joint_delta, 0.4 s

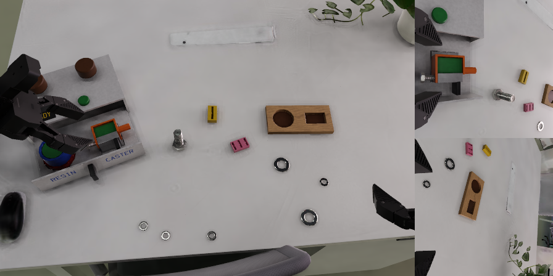R joints 29 -11 -34 -156 -5 68 43, 371 -338 136, 78 22 -59, 29 -96 2, 108. L joints -54 56 -49 -78 18 27 -70, 547 275 93, 18 -55 -82, -95 -31 -1, 70. Camera 147 37 767, 47 -4 -88, -8 -100 0

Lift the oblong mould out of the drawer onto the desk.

L503478493519492492510501
